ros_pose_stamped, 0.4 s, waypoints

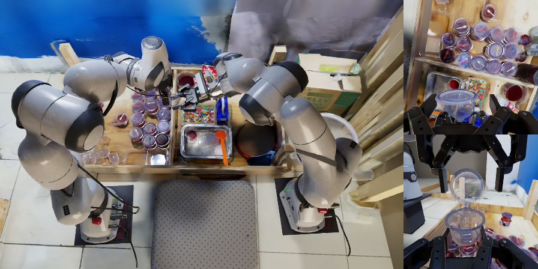R 432 108 273, -18 96 -21, 98 19 0, 49. L 435 142 336, 1 0 -100, 98 17 1, 88. Camera -256 6 1489, 40 -1 -92, -5 -100 -1
right_pose: {position: {x: 0.4322, y: 0.1081, z: 0.2729}, orientation: {x: -0.497, y: -0.600, z: -0.400, w: 0.483}}
right_gripper: {position: 0.0493}
left_pose: {position: {x: 0.4353, y: 0.1424, z: 0.3363}, orientation: {x: 0.643, y: 0.766, z: 0.004, w: 0.004}}
left_gripper: {position: 0.0883}

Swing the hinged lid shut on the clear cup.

right_pose: {position: {x: 0.4322, y: 0.1081, z: 0.2729}, orientation: {x: -0.497, y: -0.600, z: -0.399, w: 0.484}}
right_gripper: {position: 0.0087}
left_pose: {position: {x: 0.4190, y: 0.1734, z: 0.3477}, orientation: {x: 0.637, y: 0.771, z: -0.002, w: 0.000}}
left_gripper: {position: 0.0882}
